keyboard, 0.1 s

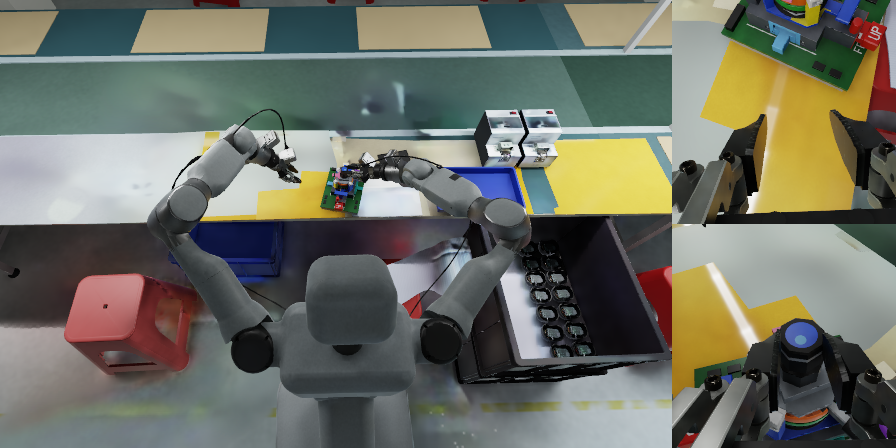R 33 1111 828, -76 50 41, 47 0 88, 29. L -143 1101 789, 48 86 17, 32 1 -95, 41. Camera 1257, 0 88 47, 100 0 0

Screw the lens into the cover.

R> x15 L> x1
